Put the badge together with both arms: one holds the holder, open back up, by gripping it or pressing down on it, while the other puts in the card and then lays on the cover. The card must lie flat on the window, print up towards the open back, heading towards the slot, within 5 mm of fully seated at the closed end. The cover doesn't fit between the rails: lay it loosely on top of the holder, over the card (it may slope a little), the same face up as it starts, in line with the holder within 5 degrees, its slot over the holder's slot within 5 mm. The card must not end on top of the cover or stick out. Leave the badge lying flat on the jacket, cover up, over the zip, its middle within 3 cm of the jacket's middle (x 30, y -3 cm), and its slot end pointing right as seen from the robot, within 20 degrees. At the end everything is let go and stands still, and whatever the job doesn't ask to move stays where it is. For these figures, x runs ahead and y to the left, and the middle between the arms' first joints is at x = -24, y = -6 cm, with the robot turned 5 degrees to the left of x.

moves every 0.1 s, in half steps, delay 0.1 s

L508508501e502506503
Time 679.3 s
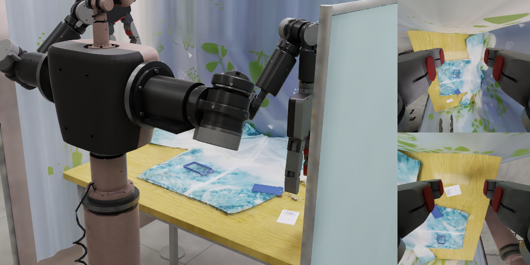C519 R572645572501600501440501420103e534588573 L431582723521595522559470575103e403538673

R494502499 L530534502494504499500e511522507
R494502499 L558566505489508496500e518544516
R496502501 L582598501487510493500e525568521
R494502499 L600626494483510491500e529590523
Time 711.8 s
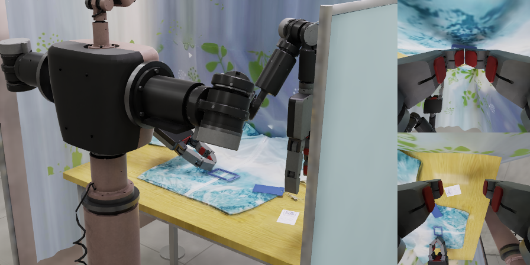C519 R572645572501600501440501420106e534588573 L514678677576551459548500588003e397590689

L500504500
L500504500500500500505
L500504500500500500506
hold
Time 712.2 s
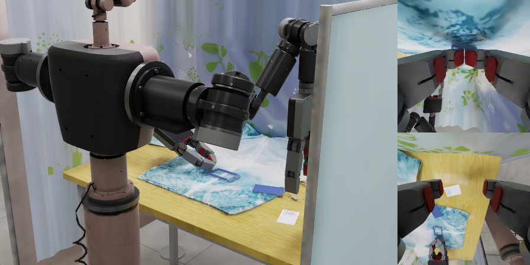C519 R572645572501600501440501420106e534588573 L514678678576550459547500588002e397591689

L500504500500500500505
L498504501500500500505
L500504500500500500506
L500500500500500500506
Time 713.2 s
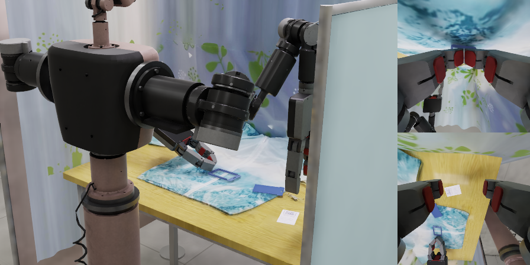C519 R574645574502600501445502416106e535589572 L515678678576550459547500588003e397591689

R550524537495448491500e517522489
R549536548494436492500e520528487
R536546555493430495500e520532484
R518558555490426500500e522534483
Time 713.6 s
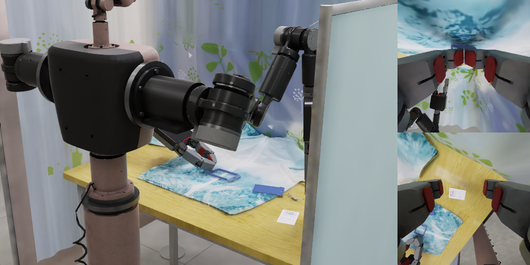C519 R583651583507600500482501402106e538593570 L515678678576550459547500588003e397591689

R499570550489426506500e521534481
R478576540490430510500e518532481
R466574527490440513500e515530480
R461568516491450515500e513526484
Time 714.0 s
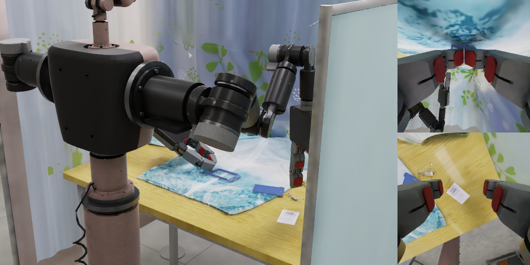C519 R581665594504600496535495407106e542599567 L515678678576550459547500588003e397591689

R465554505494464512500e510520487
R477532500495480507500e504514492
R492512499497492502500e500504497
hold
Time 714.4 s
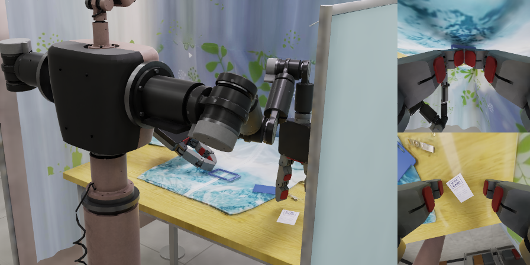C519 R575675595498600492556495417106e544603564 L515678678576550459547500588003e397591689

hold
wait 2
R501506502500500500460
R501512502500500500460
R502514499500500500460
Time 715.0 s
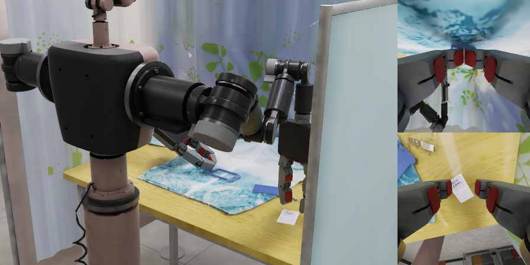C519 R575676596498600492557495418065e544603564 L515678678576550459547500588003e397591689

R502512499500500500460
R502510499500500500483e511510488
R502508499500500500490e513510487
R503508498500500500505
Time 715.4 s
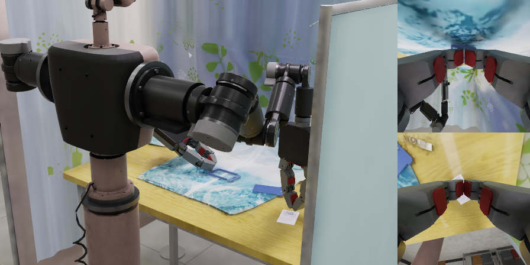C519 R575678595497600492557495418009e545604563 L515678678576550459547500588003e397591689

R502508499
R502508499
R502506499
R500506500
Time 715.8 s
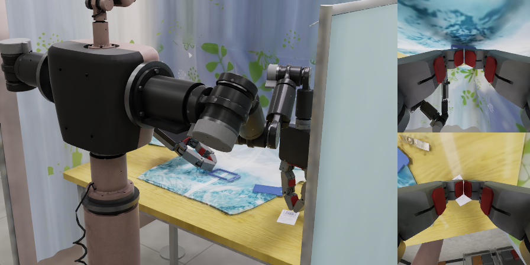C519 R576680595498600492557495418010e546605562 L515678678576550459547500588003e397591689

R500506500
R502504499
R502504499
R500506500
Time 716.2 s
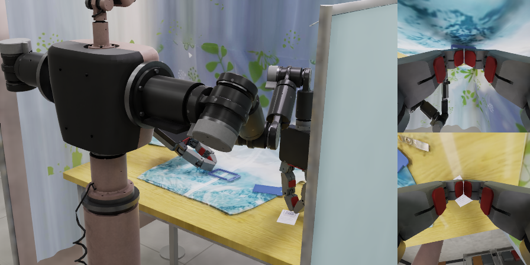C519 R576681595498600492557495418010e546606561 L515678678576550459547500588003e397591689

R500506500e509504493
R500504500e509504493
R503504498
R502506499
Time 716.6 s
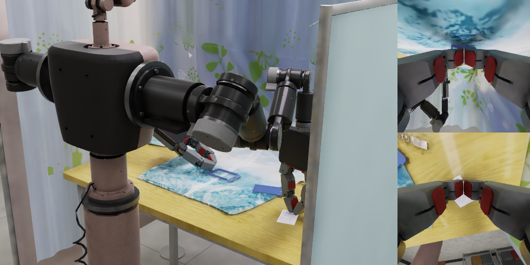C519 R576682595497600492557495418010e547607561 L515678678576550459547500588003e397591689

R500506500
hold
hold
hold
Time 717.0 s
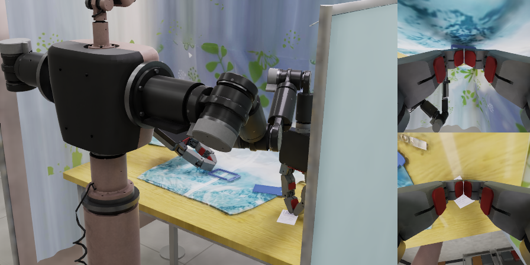C519 R576683596497600492557495418010e547607560 L515678678576550459547500588003e397591689

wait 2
R502502499
hold
R500502500
R500504500
hold
R500502500
R500502500
R500504500
hold
